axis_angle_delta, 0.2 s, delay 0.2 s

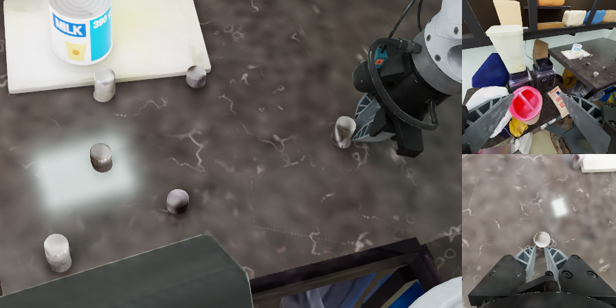R 366 -412 22, 21 23 -95, 94 -33 12, 13. L 255 393 204, 75 -33 -58, -40 -91 0, 83. Camera -3 6 692, 47 -32 -82, -38 -92 13

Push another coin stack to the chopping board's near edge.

right position: 0.7 2.6 -0.1; rotation: -0.58 0.78 0.22 0.4; gripper: 1.2
